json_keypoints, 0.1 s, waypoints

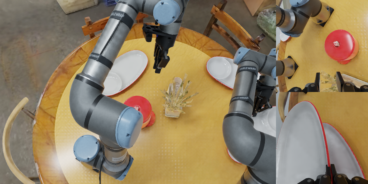R 540 -348 154, -64 -20 -74, 45 68 -58, 5. L 412 136 388, -57 -9 -82, 65 56 -51, 30. Camera -25 -24 1316, 31 18 -93, 50 -87 0
{"right": {"points": [616.9, -323.8, 242.9, 534.5, -356.6, 161.1, 545.7, -340.0, 146.8]}, "left": {"points": [480.7, 146.1, 485.8, 428.5, 149.9, 374.9, 395.8, 121.7, 400.8]}}

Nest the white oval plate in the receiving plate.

{"right": {"points": [594.0, -323.8, 175.4, 527.3, -381.5, 93.5, 531.2, -365.8, 81.6]}, "left": {"points": [543.5, 198.0, 427.1, 459.6, 185.0, 338.7, 446.5, 148.6, 370.7]}}
